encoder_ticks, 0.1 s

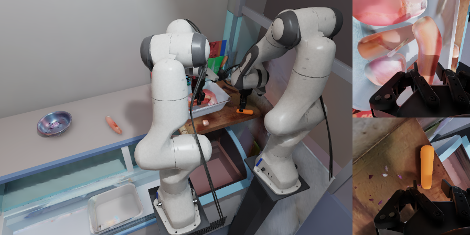R joints 2 8 -11 -154 4 161 -72, 397 -322 512, -3 0 -100, -85 53 2, 54. L joints -12 23 -20 -117 8 134 -130, 476 -61 569, -11 1 -99, -99 -2 11, 40. Camera -427 391 1422, 67 -24 -70, -33 -94 0
2071,2141,1922,297,2088,3883,1232,54,1909,2315,1817,711,2143,3575,568,40

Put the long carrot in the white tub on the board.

2049,2195,1948,303,2135,3942,1180,53,1911,2360,1818,730,2139,3586,583,1
